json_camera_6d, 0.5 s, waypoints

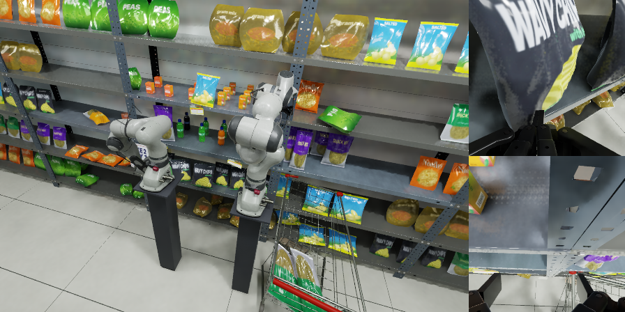R 284 -248 1514, 8 46 88, 97 18 -18, 88. L -534 195 2103, 68 30 68, 65 20 -74, 0. Camera 1415, 6 -83 -56
{"right": {"position": [0.284, -0.248, 1.514], "rotation": [0.239, -0.868, 0.434, 0.968, 0.175, -0.182], "gripper": 0.088}, "left": {"position": [-0.534, 0.195, 2.103], "rotation": [0.350, -0.935, 0.059, 0.648, 0.196, -0.735], "gripper": 0.000}}

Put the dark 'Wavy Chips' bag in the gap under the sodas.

{"right": {"position": [0.284, -0.248, 1.514], "rotation": [0.239, -0.869, 0.434, 0.968, 0.175, -0.182], "gripper": 0.088}, "left": {"position": [-0.536, 0.183, 2.119], "rotation": [0.349, -0.936, 0.053, 0.646, 0.199, -0.737], "gripper": 0.000}}
